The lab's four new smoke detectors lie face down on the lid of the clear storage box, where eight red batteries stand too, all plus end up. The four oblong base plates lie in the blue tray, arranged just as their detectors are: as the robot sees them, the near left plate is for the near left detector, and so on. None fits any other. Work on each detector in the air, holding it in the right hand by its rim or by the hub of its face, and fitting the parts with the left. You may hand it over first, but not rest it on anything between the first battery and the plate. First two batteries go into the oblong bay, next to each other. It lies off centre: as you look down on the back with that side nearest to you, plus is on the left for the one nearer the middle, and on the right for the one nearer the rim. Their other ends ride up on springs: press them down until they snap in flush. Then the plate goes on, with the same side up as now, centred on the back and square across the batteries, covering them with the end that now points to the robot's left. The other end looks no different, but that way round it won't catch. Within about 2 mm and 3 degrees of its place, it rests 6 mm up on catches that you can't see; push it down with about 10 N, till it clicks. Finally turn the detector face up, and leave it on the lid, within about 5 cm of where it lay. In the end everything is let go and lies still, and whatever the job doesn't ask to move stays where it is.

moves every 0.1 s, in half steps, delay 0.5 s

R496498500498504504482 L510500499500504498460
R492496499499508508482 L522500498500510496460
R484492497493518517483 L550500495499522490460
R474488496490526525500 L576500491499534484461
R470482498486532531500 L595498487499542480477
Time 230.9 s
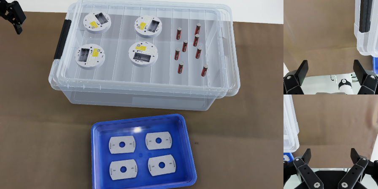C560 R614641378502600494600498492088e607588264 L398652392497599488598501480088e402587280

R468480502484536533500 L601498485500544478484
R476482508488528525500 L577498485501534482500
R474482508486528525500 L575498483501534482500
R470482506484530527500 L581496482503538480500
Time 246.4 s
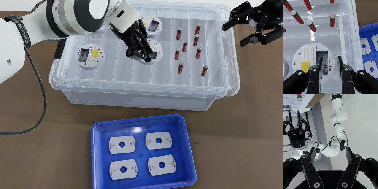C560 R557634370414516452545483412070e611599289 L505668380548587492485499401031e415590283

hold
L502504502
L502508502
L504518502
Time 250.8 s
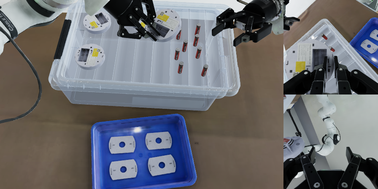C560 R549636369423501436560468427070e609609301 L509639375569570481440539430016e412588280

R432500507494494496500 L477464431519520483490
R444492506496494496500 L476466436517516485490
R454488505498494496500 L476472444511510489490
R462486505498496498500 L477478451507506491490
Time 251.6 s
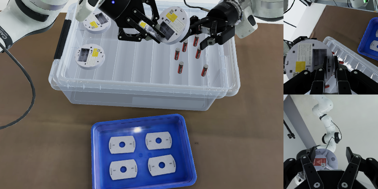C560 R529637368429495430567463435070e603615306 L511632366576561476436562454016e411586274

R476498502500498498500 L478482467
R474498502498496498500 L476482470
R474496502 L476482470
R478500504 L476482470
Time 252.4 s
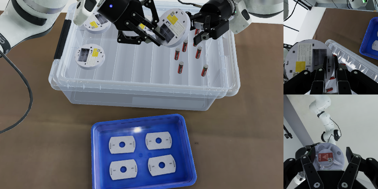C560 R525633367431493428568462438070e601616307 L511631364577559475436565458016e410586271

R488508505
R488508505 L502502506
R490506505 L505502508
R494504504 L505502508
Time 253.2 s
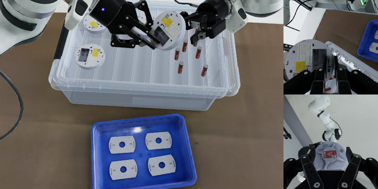C560 R523632367432493427569461439070e600617308 L508629359577559476437565458016e409585265

L506500506
L504496506
L502496506
L502496504
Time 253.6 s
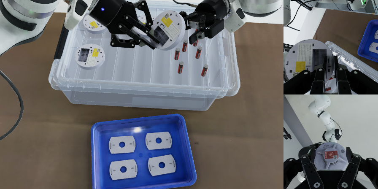C560 R522633368432493427569461439070e600618308 L508629360577559476437565458016e409585266

hold
hold
hold
hold
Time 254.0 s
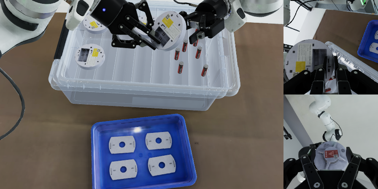C560 R522633368432494427569461439070e600618308 L508629360577559476437565458016e409585266

hold
R498496494
R493490490500500498500
R487484485500502496500
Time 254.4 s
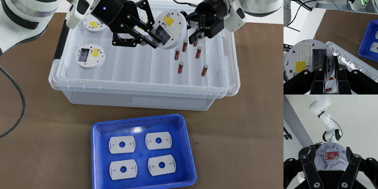C560 R522633368432494427569461439070e600618308 L509629360577559476437566458016e409585267

R483476481502502494500
R481472479
R481474479
R485480483
R489486485
R493492488
R497496490
R499498490
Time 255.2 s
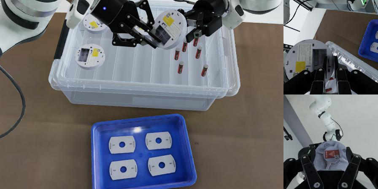C560 R519630367432496427568461438070e599616307 L509629360577559476437566458016e409585267

R499498492
R499498492496502500460
R499498492498500500460
R501498492498500500460
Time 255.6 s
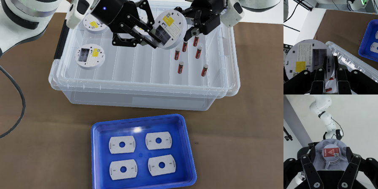C560 R518628366432497427568461438070e598615306 L509629360577559476437566458016e409585267

R500496496500500500460
R500496494500500502460
R500496496500500502460
R500496496500498502460
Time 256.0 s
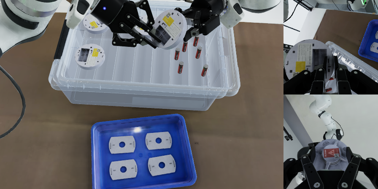C560 R518628365431496427568460438062e598615305 L509629360577559476437566458016e409585267

R500496498
R498496498
R498496498
R498496498
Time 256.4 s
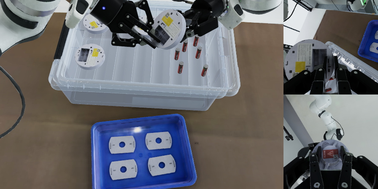C560 R518628365431496428567459438046e599614305 L508629360577559475437565458016e409585267

R498496498
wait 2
L500504502
L500504502
L500504502
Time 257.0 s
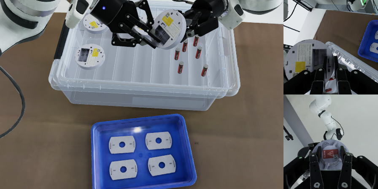C560 R518628365431495428567459438046e599614305 L508628360577559475437565458016e409585267

L500504502
L500504502
L500506502
L500506502
L500506504
L500506502
L500506502
L500506504500500500514
L500506504500500500512
L500506504500500500512
L500506502500500500505
R502504504 L502504502
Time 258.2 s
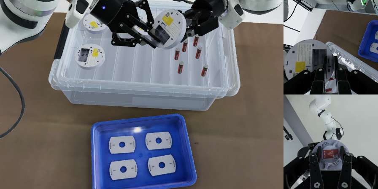C560 R518628365431495428567459438046e599613305 L508628360577559475437565458016e409585267

R502506504 L502502502
R502506504
R502506504
R502506504
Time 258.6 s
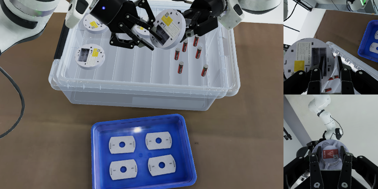C560 R517627364431495427568460439046e599614305 L508628360577559476437565458027e409585267

R502506504
R502506504
R502504504 L496492498
R502504502 L490484497
R500504502 L471468490498500500500
R500504502 L455452483496498500500
R502504502 L432446475490490503500
R504502504 L415446462482482505500
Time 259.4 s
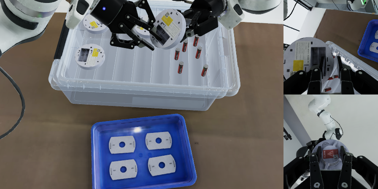C560 R518627364432495427568460439046e599614305 L508629360577559476437565458027e409585267

R506498498500504502490 L405476452476474508500
R503494492500506506490 L402512447472470508500
R501494488500504506490 L422522447476478508500
R500486474497508512490 L439546452476478506500
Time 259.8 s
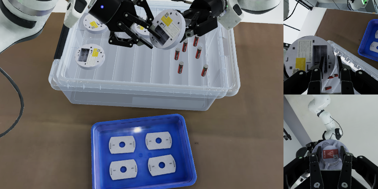C560 R517627364432495427568460439046e599614305 L507627361578559477438565457027e409585266

R497480460495512516490 L453560461476476504500
R497476454495512518490 L462560469478476502500
R498472442495516518490 L485560487476474502500
R498468436495518520490 L508556501476472502500
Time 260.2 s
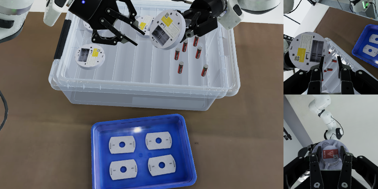C560 R517628364432495427568461438046e599614305 L495626359578559481442557442027e407584259

R498472440495520518490 L521544507478474502500
R498474440493522517490 L537540517478476502509
R496476442493522517490 L550538527478476502509
R496478440493522517490 L559540538476476500508
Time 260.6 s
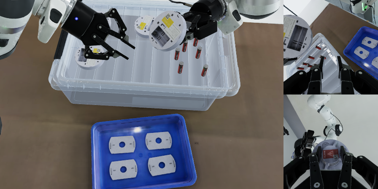C560 R517627362431489428570466438046e599611303 L492635357578560482447550432027e406584255

R497484450495518512490 L544528529482484499500
R495484450495518512490 L548526531480486497500
R494482448495520512490 L553522538480482497500
R492482444495522514490 L563526548478480498500
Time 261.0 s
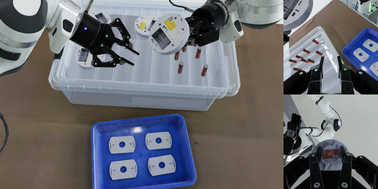C560 R516622355429480432570473434046e600604295 L496644360579560488457541419036e407584256

R495488450497518510490 L550516535482486497500
R494486446497520510490 L553520536480484497500
R494484444495520512490 L555524542478482498500
R492484442495522514490 L559526544478480496500
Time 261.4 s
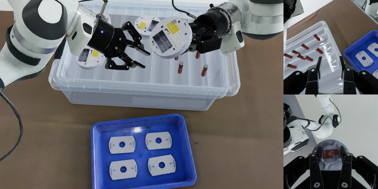C560 R516620350428474436569477432046e600600290 L503651364579560490464534413036e409585262

R492484436495524514490 L559536538476476496500
R491486434495524514490 L552540532476476496500
R494488438495522510490 L542536525476478496500
R494494446496520506490 L529530518478480496500
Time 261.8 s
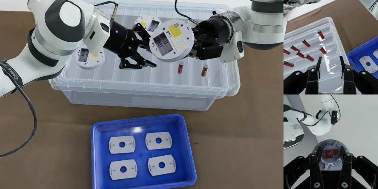C560 R516618346427468440567482428046e601596284 L510657369579560493472525407036e411586269

R495498456496516502490 L521520513482482495500
R496500464498514500490 L515512511484486495500
R494502470498512500490 L511508507488488495500
R494502474498512498490 L508504503490490495500
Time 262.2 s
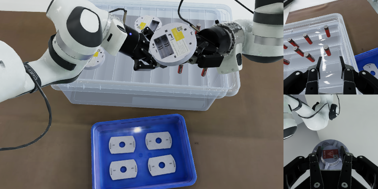C560 R515614340427459446563487424046e601593278 L518666373580560496484515402036e414588277

R492504476498510498490 L506500504492492495500
R492504476498510496490 L504502500490492497500
R493506478498508496490 L504504500490492497500
R495506478498508496490 L504504500490492497500
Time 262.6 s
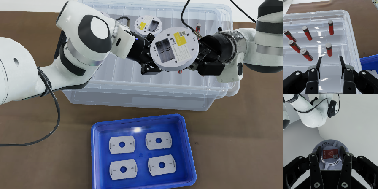C560 R515613336426456449561489421046e601590272 L521672375580560498492507401036e415589281

R495506478498508496490 L502502500494494496500
R495504480498508496490 L502496498496496496500
R495504480498506496490 L500490498496496496500
R499504482498504496490 L498488498
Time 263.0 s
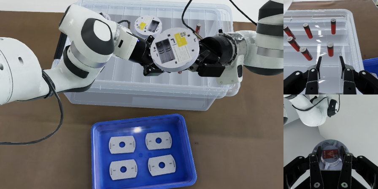C560 R515612336426455450560490420046e601590271 L523674376581559499497502400036e416590283

R501504488 L498486498
R502502496 L498486498
L498488498
R498500506 L496488498
